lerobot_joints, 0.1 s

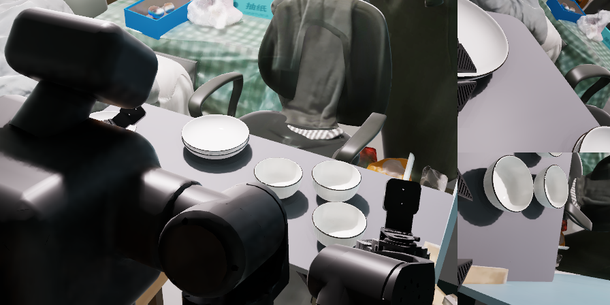R joints 21 -15 -29 -152 -4 75 38, 404 -341 160, 77 19 -61, 25 -97 1, 61. L joints -15 30 -14 -97 -8 58 1, 606 403 37, 76 36 -55, -10 -77 -64, 9. Camera -361 -437 883, 71 39 -58, 48 -88 0
{"right_j1.pos": 20.6, "right_j2.pos": -14.8, "right_j3.pos": -28.5, "right_j4.pos": -151.9, "right_j5.pos": -4.2, "right_j6.pos": 74.6, "right_j7.pos": 38.4, "right_grip.pos": 57, "left_j1.pos": -15.4, "left_j2.pos": 29.9, "left_j3.pos": -14.3, "left_j4.pos": -97.5, "left_j5.pos": -8.2, "left_j6.pos": 57.7, "left_j7.pos": 1.0, "left_grip.pos": 9}

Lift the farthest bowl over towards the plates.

{"right_j1.pos": 7.0, "right_j2.pos": -18.5, "right_j3.pos": -19.4, "right_j4.pos": -144.0, "right_j5.pos": -6.4, "right_j6.pos": 81.1, "right_j7.pos": 32.1, "right_grip.pos": 24, "left_j1.pos": -15.8, "left_j2.pos": 30.5, "left_j3.pos": -14.5, "left_j4.pos": -99.6, "left_j5.pos": -8.4, "left_j6.pos": 60.0, "left_j7.pos": 0.1, "left_grip.pos": 0}
